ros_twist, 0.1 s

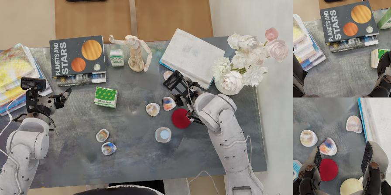R 430 -212 155, 49 36 -80, 66 -75 6, 71. L 461 244 234, 82 -12 -56, -16 -99 -3, 120. Camera 252 -68 1183, 15 -2 -99, -8 -100 1

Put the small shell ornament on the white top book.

right_twist: {linear: {x: -0.045, y: 0.081, z: -0.058}, angular: {x: -0.24, y: 0.21, z: 0.62}}
right_gripper: {position: 0.070}
left_twist: {linear: {x: 0.000, y: 0.000, z: 0.000}, angular: {x: 0.00, y: 0.00, z: 0.00}}
left_gripper: {position: 0.120}
